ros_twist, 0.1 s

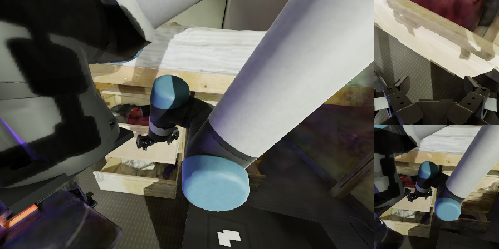R 244 17 -479, 32 39 -86, 77 -63 0, 85. Camera -62 -218 -172, 82 31 -48, 39 -92 7

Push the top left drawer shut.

twist: {linear: {x: 0.027, y: 0.021, z: -0.043}, angular: {x: -0.01, y: -0.03, z: -0.04}}
gripper: {position: 0.085}
